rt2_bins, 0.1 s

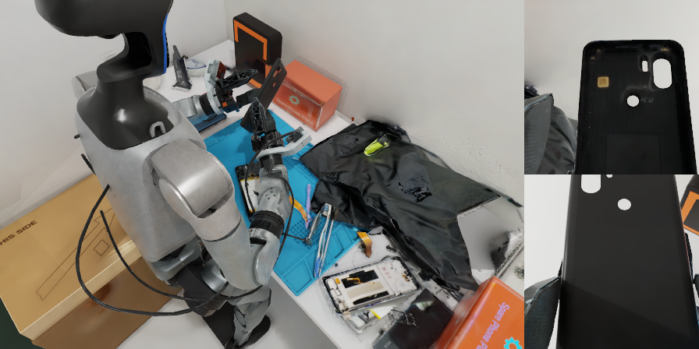R 257 15 176, 47 76 45, 52 18 -84, 75. L 288 61 200, 80 -50 35, -50 -20 85, 82. Camera -104 -393 661, 40 45 -80, 75 -66 0

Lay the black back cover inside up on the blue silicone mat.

0 128 128 128 128 128 128 42 128 128 128 128 128 128 0
